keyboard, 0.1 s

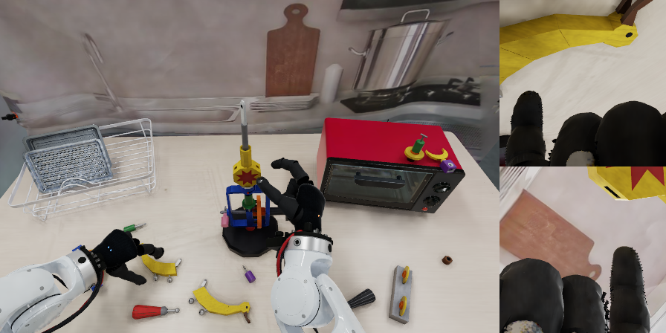R 26 417 374, -79 -28 55, -57 -1 -82, 35, tips -12 -132 195, -3 -180 191, -4 -127 90, 6 -125 86, 10 -127 69. L -279 656 290, 26 96 -9, 32 0 95, 46, tips -38 131 191, -30 183 187, -11 134 94, -1 132 80, 10 126 67. Camera 697, -2 72 69, 100 3 0

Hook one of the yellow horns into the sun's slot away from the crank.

R> z2 L> f1 w2 x2
